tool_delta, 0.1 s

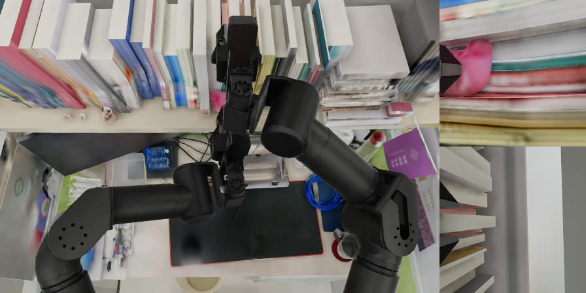R 31 547 504, -2 21 98, 100 3 1, 32. L 12 753 431, -8 5 100, 99 14 7, 0. Camera 1295, 0 91 41, 100 0 0

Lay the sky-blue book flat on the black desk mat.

R494500504500500500499 L500500500500500500500
